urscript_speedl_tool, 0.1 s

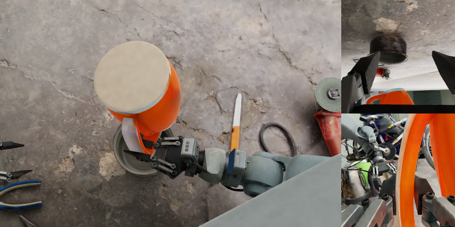R -88 892 215, -98 -11 19, 19 7 98, 19. L -354 1014 217, 65 71 27, -39 0 92, 66. Camera 1189, 0 95 31, 100 0 0

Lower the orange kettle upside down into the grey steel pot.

speedl(in_tool([-0.050, -0.015, 0.013, 0.14, -0.10, 0.61]), a=5) # right
rq_move(255) # right
speedl(in_tool([0.000, 0.000, 0.000, 0.00, 0.00, 0.00]), a=5) # left
rq_move(89) # left
